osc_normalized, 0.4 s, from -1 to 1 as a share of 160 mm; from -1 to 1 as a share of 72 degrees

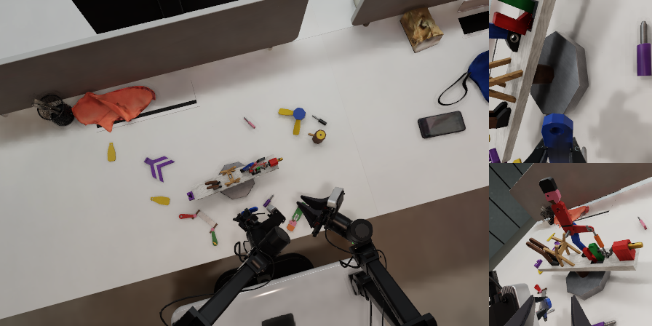R 302 -161 193, 73 67 -11, 49 -64 -60, 28. L 313 3 92, 73 4 -68, -60 -41 -68, 17. Camera 277 27 1353, 16 -4 -99, -26 -97 0

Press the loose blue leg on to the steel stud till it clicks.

[-0.064, -0.220, 0.055, -0.237, -0.275, 0.044, 0.35, 0.221, -0.209, 0.169, -0.232, -0.258, 0.212, 1.00]
